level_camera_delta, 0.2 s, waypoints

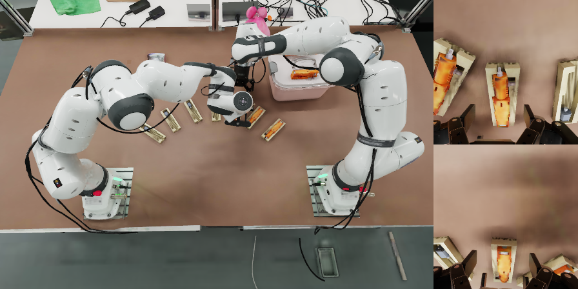R 118 1013 686, -5 89 -45, 100 1 -10, 78. L 113 1019 618, 5 89 45, -99 0 12, 74. Camera 1052, 0 93 38, 100 0 0

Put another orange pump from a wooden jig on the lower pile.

R499513495499502499499 L499498500500499499499
